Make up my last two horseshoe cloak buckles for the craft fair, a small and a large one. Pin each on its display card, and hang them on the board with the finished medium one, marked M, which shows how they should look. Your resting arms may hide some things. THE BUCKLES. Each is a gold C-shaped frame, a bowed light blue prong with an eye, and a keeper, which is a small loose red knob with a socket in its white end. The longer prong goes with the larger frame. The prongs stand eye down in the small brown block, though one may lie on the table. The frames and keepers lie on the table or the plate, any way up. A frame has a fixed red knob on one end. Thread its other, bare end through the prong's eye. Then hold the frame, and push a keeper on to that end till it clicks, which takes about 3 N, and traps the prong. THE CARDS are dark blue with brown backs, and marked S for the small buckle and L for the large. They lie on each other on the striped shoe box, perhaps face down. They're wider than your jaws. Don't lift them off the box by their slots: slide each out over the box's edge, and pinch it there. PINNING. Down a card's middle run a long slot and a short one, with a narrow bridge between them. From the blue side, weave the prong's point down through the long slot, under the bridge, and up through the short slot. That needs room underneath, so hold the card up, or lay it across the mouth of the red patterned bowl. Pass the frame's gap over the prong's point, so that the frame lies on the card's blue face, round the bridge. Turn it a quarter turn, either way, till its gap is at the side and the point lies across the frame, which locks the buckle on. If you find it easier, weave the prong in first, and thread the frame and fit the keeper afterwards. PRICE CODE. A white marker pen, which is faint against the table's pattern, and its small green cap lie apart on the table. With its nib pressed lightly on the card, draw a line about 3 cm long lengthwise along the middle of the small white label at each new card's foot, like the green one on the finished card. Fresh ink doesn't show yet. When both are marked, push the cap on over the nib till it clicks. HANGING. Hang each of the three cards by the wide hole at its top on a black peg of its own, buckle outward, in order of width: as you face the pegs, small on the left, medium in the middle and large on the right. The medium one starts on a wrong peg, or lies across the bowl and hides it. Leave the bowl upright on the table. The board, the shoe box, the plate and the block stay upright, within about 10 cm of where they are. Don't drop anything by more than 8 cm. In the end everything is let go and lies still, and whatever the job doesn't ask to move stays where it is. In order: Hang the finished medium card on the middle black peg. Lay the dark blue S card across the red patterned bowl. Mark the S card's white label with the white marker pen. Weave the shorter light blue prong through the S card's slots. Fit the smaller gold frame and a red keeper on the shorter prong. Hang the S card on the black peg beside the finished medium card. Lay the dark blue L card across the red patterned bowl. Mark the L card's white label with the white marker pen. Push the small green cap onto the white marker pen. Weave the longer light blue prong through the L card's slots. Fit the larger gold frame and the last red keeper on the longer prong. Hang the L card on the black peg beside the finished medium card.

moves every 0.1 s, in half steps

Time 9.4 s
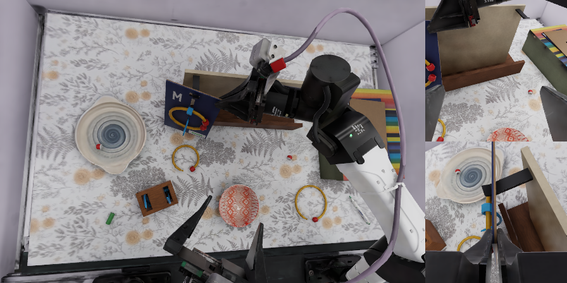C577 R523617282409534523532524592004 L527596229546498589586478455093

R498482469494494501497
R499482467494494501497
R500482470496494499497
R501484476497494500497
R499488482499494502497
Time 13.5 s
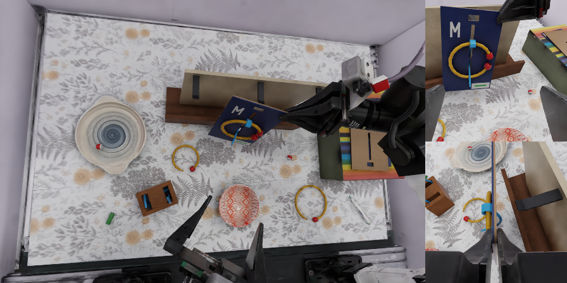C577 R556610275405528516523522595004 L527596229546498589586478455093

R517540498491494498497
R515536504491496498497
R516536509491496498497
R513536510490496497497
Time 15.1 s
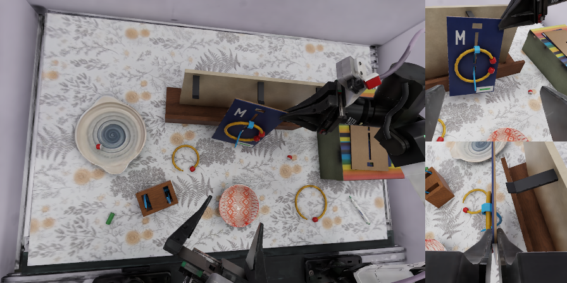C577 R559615276405530513521526594004 L527596229546498589586478455093

R498494499
R498494499
R498494499
R498494499
R498494499
R498496499
R498496499
R500496500
R500496500
R500496500
R500496500
R500496500
R500496500
R502496504
R504494511
R508494513
R511496518
R511508523
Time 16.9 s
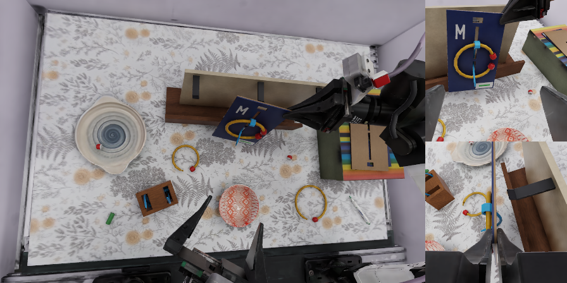C577 R559612277405528513520524595004 L527596229546498589586478455093

R509520524
R505524526
R505524524
R506518519
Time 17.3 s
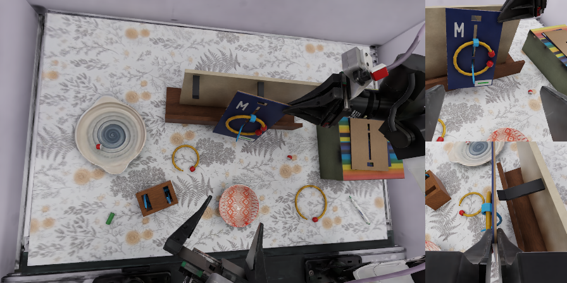C577 R559612280405529513520525595004 L527596229546498589586478455093

R506516515
R506516512
R506516512
R506516512
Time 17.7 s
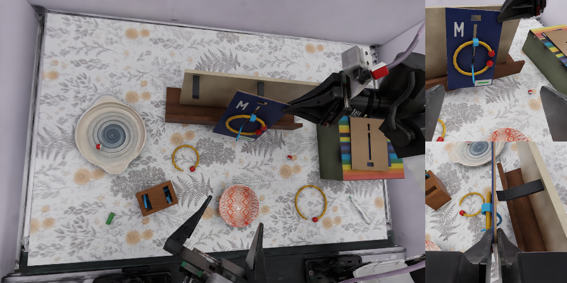C577 R559612280405529512520525595004 L527596229546498589586478455093

R506516512
R506516512
R507514510
R507512510
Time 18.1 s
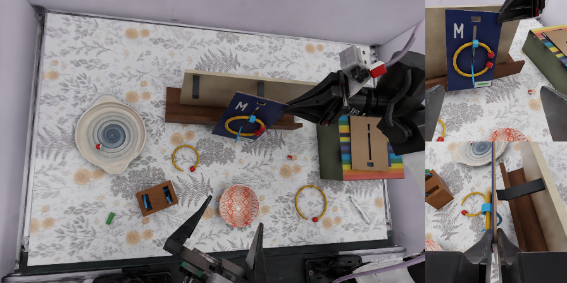C577 R559613280405528510518527595004 L527596229546498589586478455093

R507510510
R506508509
R506508509
R506508509
R506508509
R506508509
R505506506
R505506506
R505506506
R505506506
R505506506
R505506506
R504506505
R504506505
R504506505
R504506505
R504508511
R507508518
R505508516
R500494510503498502497
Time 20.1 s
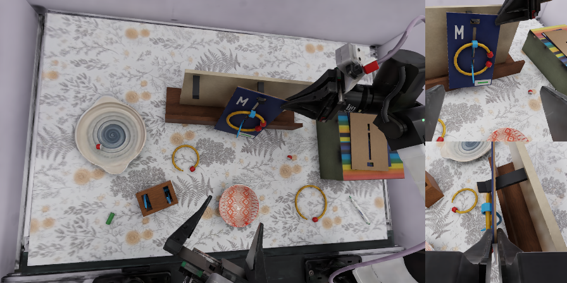C577 R561617284406530514522526594004 L527596229546498589586478455093

R497484500
R496484499
R496486502
R496488502499496504497
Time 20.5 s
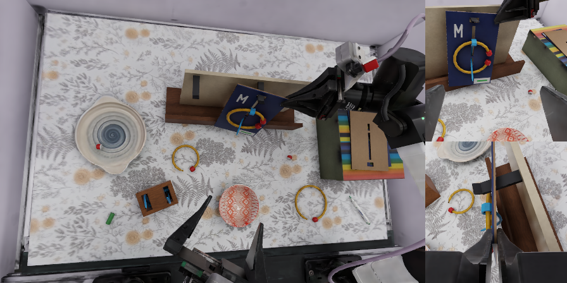C577 R561617285406530514522525594004 L527596229546498589586478455093

R496488502499496504497
R496488499499496504497
R497488498
R495488496499496504514
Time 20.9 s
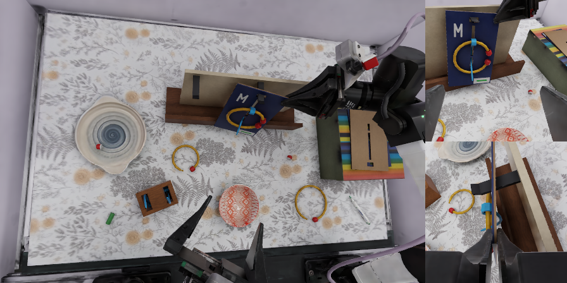C577 R561617286406530514522526594004 L527596229546498589586478455093

R495488496499496504512
R495488496499496504510
R481478479501490508500
R478480476500488507500
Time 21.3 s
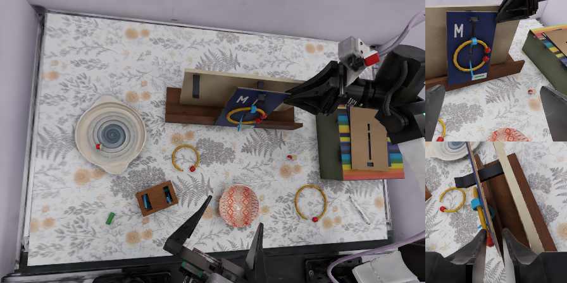C577 R564618288407532518527525593015 L527596229546498589586478455093

R477480478500488507500
R478480479500488507500
R483482482501490506500
R488486486501492506500
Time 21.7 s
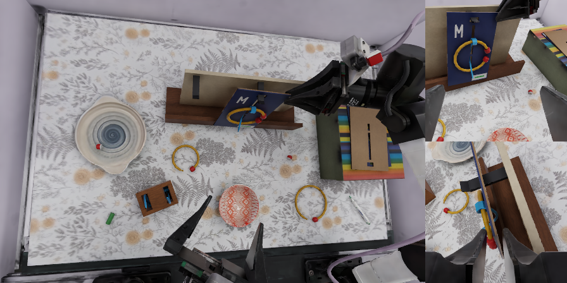C577 R563617288406530516525525594015 L527596229546498589586478455093

R490492487500494503500
R490496490
R492498491
R495498494
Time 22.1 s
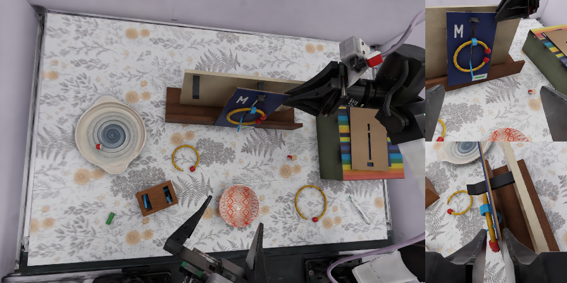C577 R562616287405529514522525594015 L527596229546498589586478455093

hold
hold
hold
R506482499
R509464502
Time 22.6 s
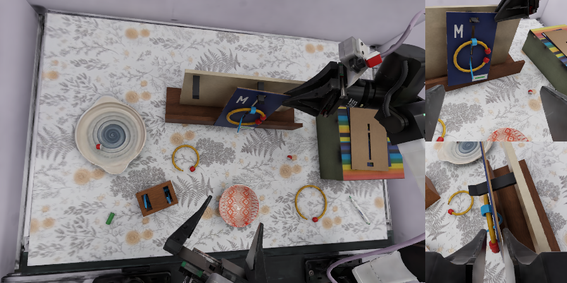C577 R562615286405529514522525594015 L527596229546498589586478455093

R512446504
R514442505
R517458508493500500500
R517478508487500498500
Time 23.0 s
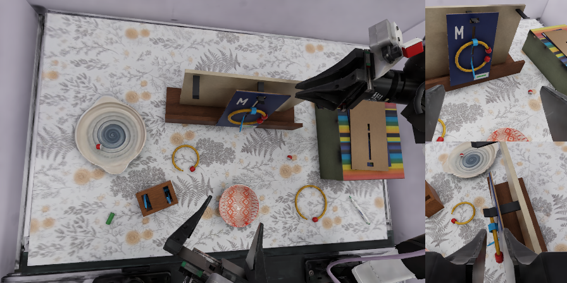C577 R561601287405526515520519596015 L527596229546498589586478455093

R514506508484502495500
R516522505484502495500
R518532503484504495500
R515530506488504496500
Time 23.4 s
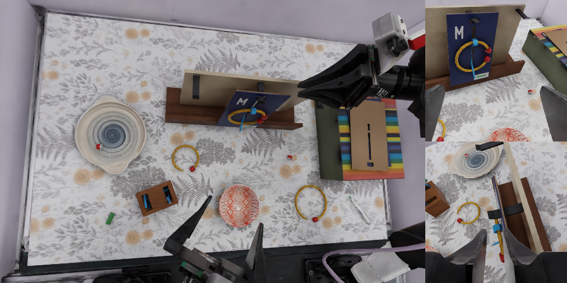C577 R561599286405527513519523595015 L527596229546498589586478455093

R516526509492504497500
R514524511492504497500
R514524511492504497500
R512520511494504498500
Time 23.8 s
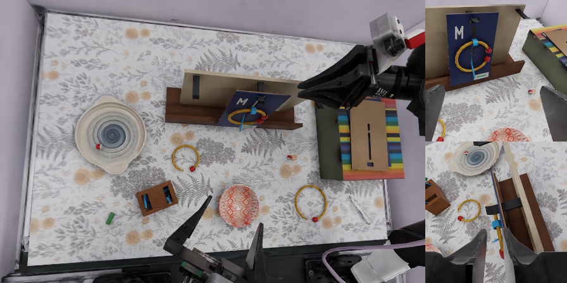C577 R562602287405528513521525595015 L527596229546498589586478455093

R507512508
hold
R498496499
R498496499
R498496499
R498496499
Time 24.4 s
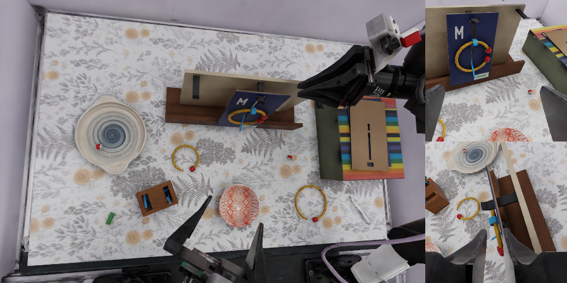C577 R563603288405529513521527594015 L527596229546498589586478455093

R498496499
R498492499
R498490499
R500488497
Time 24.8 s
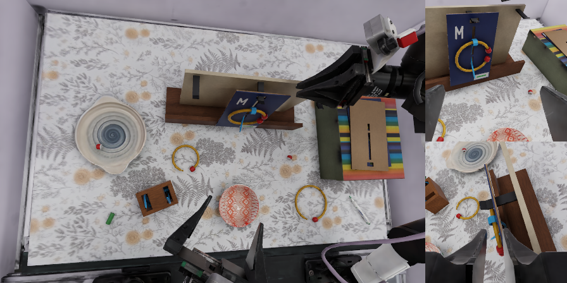C577 R563604288405529513521527594015 L527596229546498589586478455093

R500488497
R500490497
R500490497
R500490497
R501490496
R501492498
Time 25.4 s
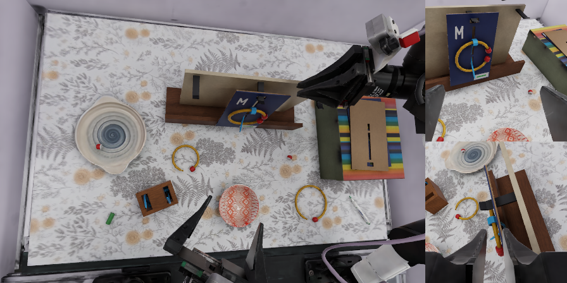C577 R563603288405529514522526594015 L527596229546498589586478455093

R501494498
hold
hold
hold
R515500506492510497500 L526508509494496488500
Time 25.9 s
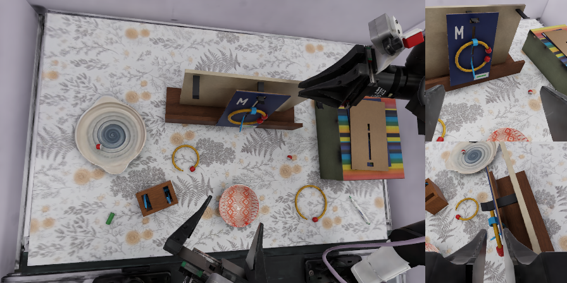C577 R563603288405529514522525594015 L527596229546498589586477455093

R529498511486522492500 L553516519485494476500
R532496511484524491500 L559518524485492474500
R542492511480530490500 L566520529483488465490
R546488512480536490500 L563504529485484456490
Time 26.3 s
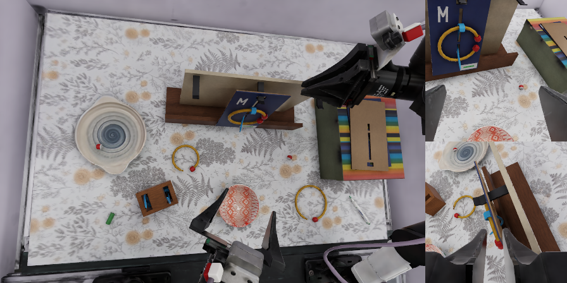C577 R566604289408534521532531589015 L538605233544505590586468459087

R543486509482532491500 L553488522491484456492
R544486508482534491500 L556486522491482451489
R546496509478536493500 L561484522491480448490
R540502510478532493500 L555480520494482451493
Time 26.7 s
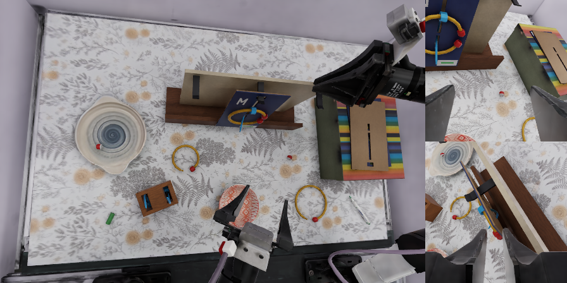C577 R572601290414539532546536581015 L548610235539506592582453468073

R546506509476536492506 L559488521493482450489
R547510507474538491506 L559492521492480447490
R542508507478534493505 L553486519493482452493
R545506506478536493505 L560496517491482451490
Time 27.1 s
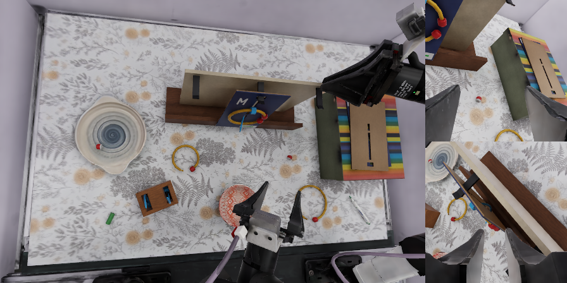C577 R577601291421546541559541569021 L558614238533506594575438477062

R548508506478538493500 L560500517491480448490
R544512505479534495500 L554498515494482451492
R546516505476536495500 L558512516493482452489
R549520504475540494500 L556514514494482451490
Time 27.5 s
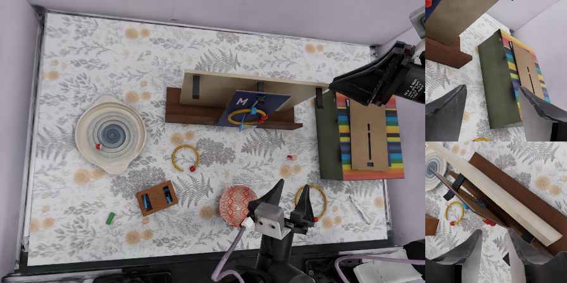C577 R581601292428550548569544558024 L567618240528505596566426485051

R544520505476536495500 L550504513496484452493
R548522503476538495507 L556514509496484452489
R549524501476540495507 L556520509495482449490
R544522501479536495505 L548512509496484455493
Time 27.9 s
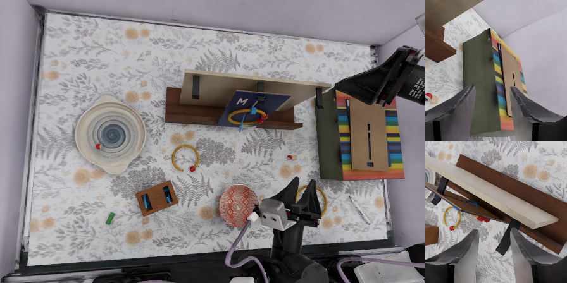C577 R587602292439557555579547539031 L578625241522504598550413492034

R547520500479538495505 L550524507497484453500
R552522501478540493500 L550528507497482450500
R547522500479536495500 L545520506499484454500
R551524498478538496500 L548534503498484456500
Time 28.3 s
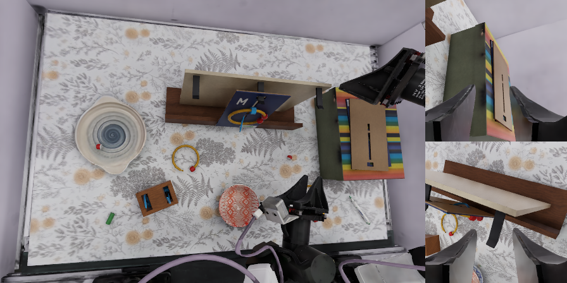C577 R592604292449563559585548522035 L586632242516502599533406497034

R554522498479542495500 L546538502497484453500
R547518497482536497500 L538526503499484457500
R549522494481540496507 L542540501498486456500
R552528494479542495507 L541546498499484454500
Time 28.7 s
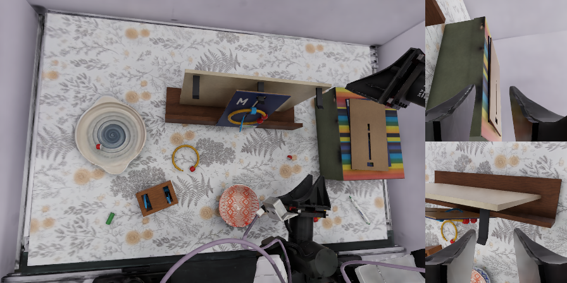C577 R597605292460568561588547505039 L594639242510501599515401499034

R546528495481536496505 L536534502500486460500
R553530492479540495505 L521522498500490473500
R559534491478546493500 L501506498499494484500
R567538487476552492507 L497488500501494488500
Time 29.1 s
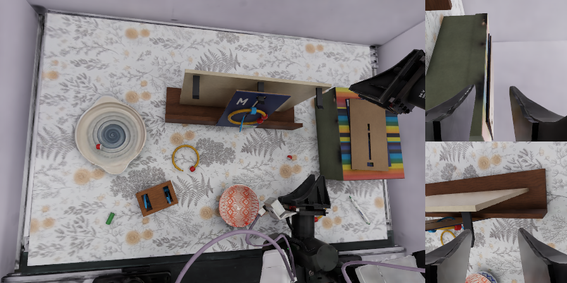C577 R603608291472574562588545485045 L597644242506500600502400500034

R571538485474556491500 L499488502500496493500
R573540482474556491506 L500490500
R574540480476558489500 L500494500
R575542479477558491506
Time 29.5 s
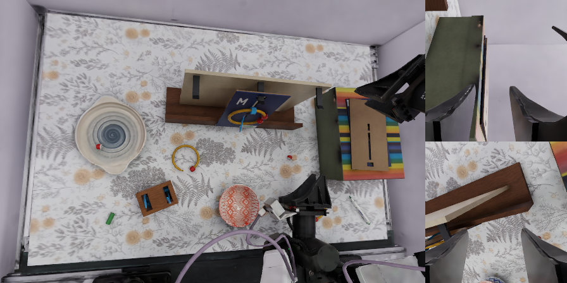C577 R610611289489580559583540461052 L597643243505500600499400500034

R576544474476560489500
R576544472477560488506
R579542471478560486500
R578546468478560486500
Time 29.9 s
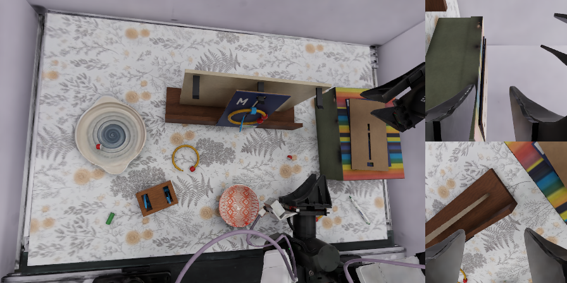C577 R619616287506585552571533438057 L597643243505500600499400500034

R579548467478560486500
R580548462478560486500
R580546462479560485500
R580548460478560483500
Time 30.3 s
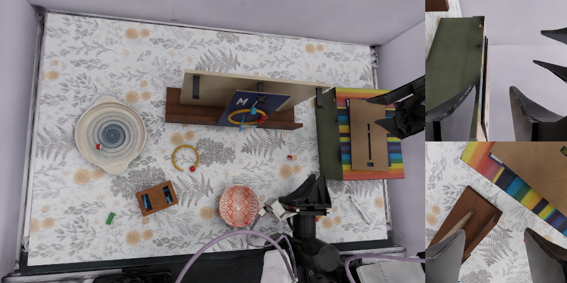C577 R627620283521588542553526419057 L597643243505500600500400500034

R579550457479560482500
R581556455477560481500
R583562452474560481500
R580558452477556481500
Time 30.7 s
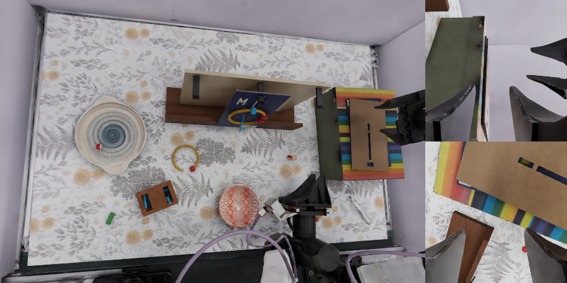C577 R636624279535589530532519407057 L597643242505500600500400500034

R573558455477552481500
R564560458476544482500
R547548467479532485500
R543548472478526486500
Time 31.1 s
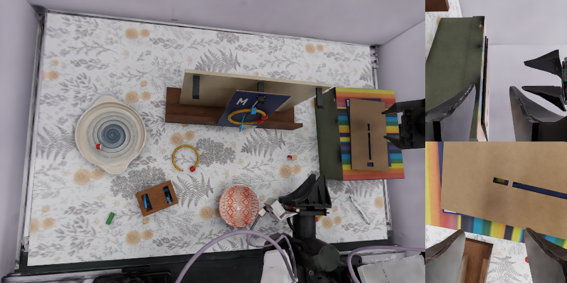C577 R642626275543588521515516402057 L597643242505500600500400500034

R540552473477524488500
R540554473477522488500
R540552473477522488500
R539550471477520488500
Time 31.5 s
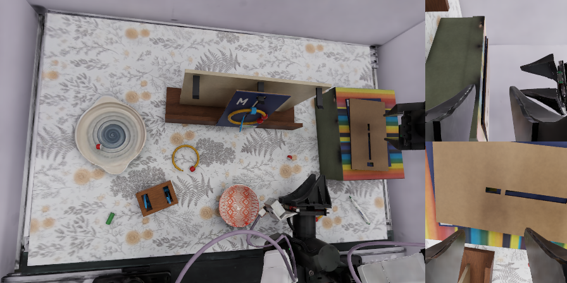C577 R644628274545588516507514401057 L597643242505500600500400500034

R537550470477518488500
R537550470475518487500
R533548472477514488500
R528544476478510489500
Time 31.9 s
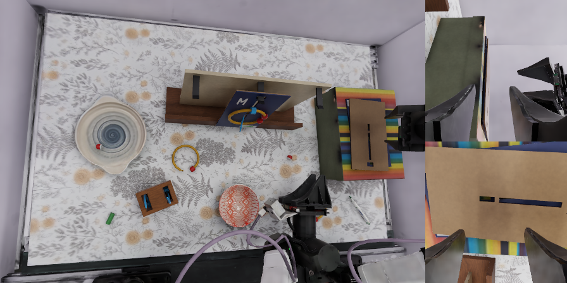C577 R646629272547587512501513401057 L597643242505500600500400500034

R525540479478508489500
R523538479480506490500
R523536482480506490500
R521536481480504490500
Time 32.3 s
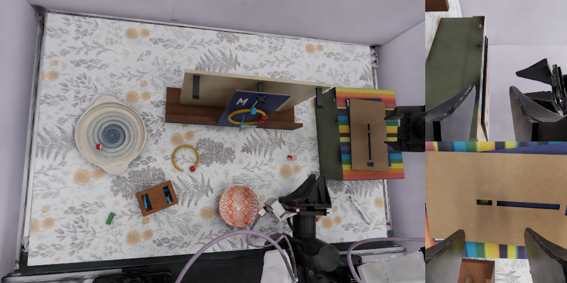C577 R647631272549587509499511401057 L597643242505500600500400500034

R519534484480504493500
R512522487486502495500
R507508490492500497500
R502496497
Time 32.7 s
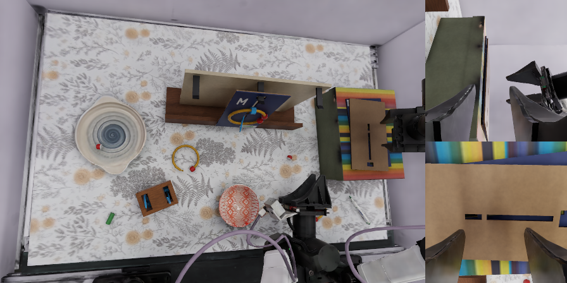C577 R649635270551586502498503400057 L597643242505500600500400500034

R500494497
R498494499
R497494500
R497494500
R497494500
R499496502
R497496500
R499496502
R497496500
R497496500
R497496500
R497496500
R497496500
R497496500
R497496500
R498512499500502500500
R501528498497504500500
R501528498
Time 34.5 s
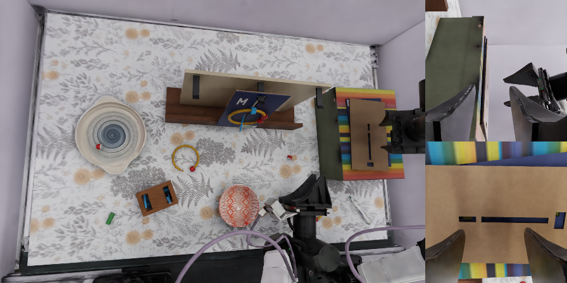C577 R650636269552586500498501400057 L597643242505500600500400500034

R502532504
R502532507500504500500
R504536505
R504524508
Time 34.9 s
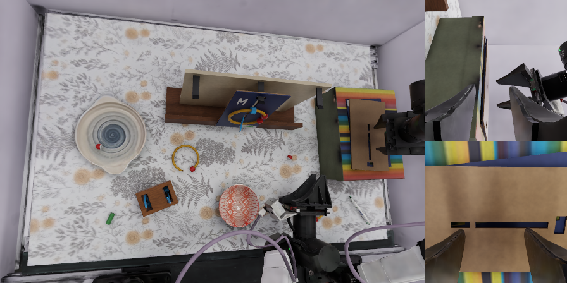C577 R650640268551586498498498400057 L597643242505500600500400500034

R503524510503506500500
R503520510504506501500
R504524508503506500500
R502528507
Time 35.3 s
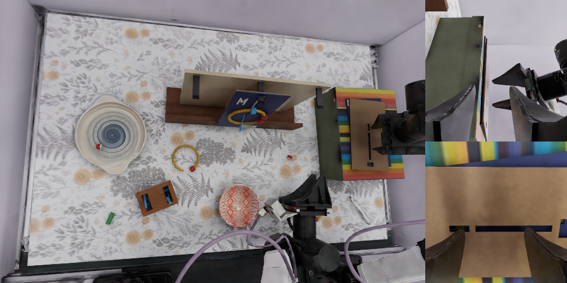C577 R650643268551586497497498400058 L597643242505500600500400500034

R502528507
R504524508
R502518507
R504512508
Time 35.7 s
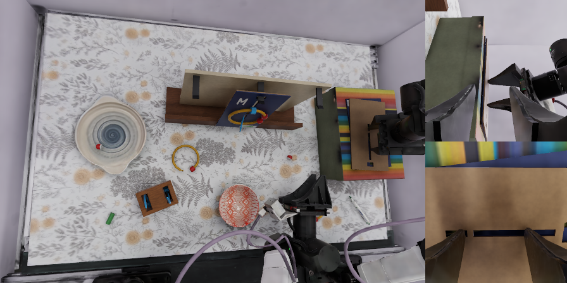C577 R650645268551586497497498400058 L597643242505500600500400500034

R502508507
R504508505
R504508505
R502506504
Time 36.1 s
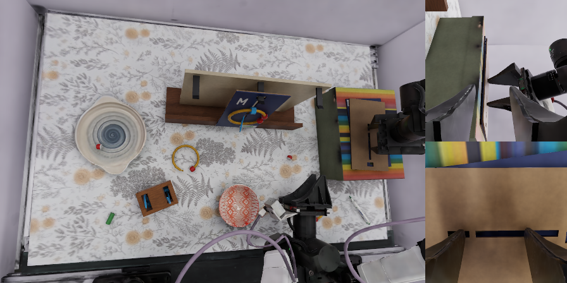C577 R650646269551586497496499400058 L597643242505500600500400500034

R503506502
R502506501
R503504500
hold
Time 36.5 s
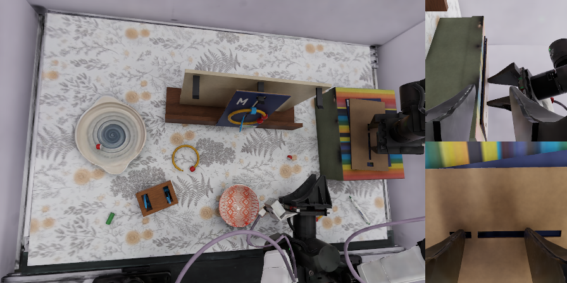C577 R650646269551586498495500400058 L597643242505500600500400500034

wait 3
R502504501
R502504501
R502504501
R502506501
R485506504
R468506503
R455506504
R446504505
R434504506
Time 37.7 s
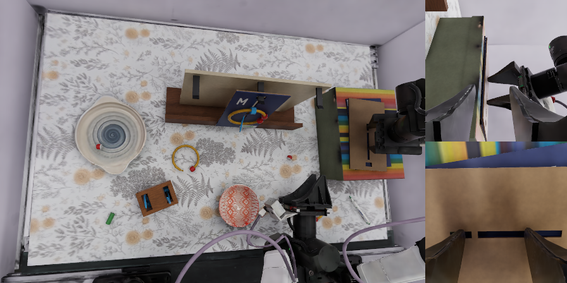C577 R648646269553585497494501400058 L597643242505500600500400500034

R428504506
R429506505
R436506502
R442506502498498506500
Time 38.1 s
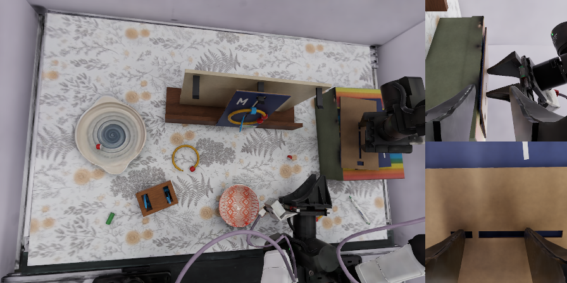C577 R641646270554584498494501400058 L597643242505500600500400500034

R453506500498498506500
R454506501498498506500
R454506501497498508500
R452506501497496508500
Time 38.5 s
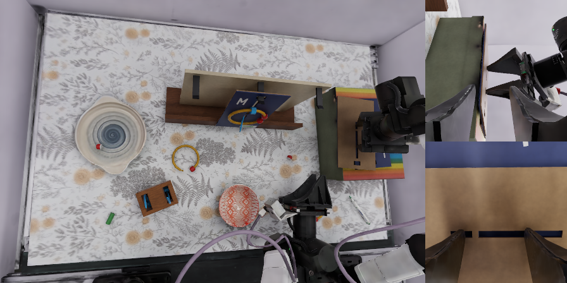C577 R638646270554584498493502400058 L597643242505500600500400500034

R450506500497496508500
R450506500497496508500
R456506499497496508500
R463506500497496508500
